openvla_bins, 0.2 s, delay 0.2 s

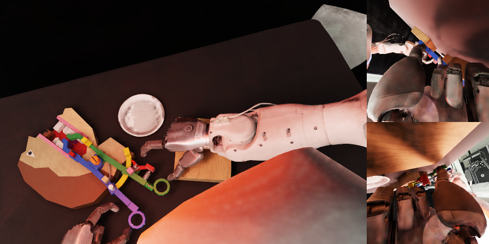R -59 106 758, -52 60 61, 73 68 -4, 79, tips -66 -47 199, -64 -141 200, -28 -77 96, -8 -81 89, 9 -88 81. L -155 245 714, 69 -22 69, -59 -72 36, 48, tips -58 64 197, -56 122 198, -29 79 95, -10 81 92, 9 87 82. Camera 801, 0 -37 -93

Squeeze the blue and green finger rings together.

127 130 128 127 130 131 220 128 128 128 128 128 128 128 128 128 128 128 128 128 128 128 128 128 128 128 128 128 131 128 128 128 128 128 128 128 128 128 128 128 128 128 128 128
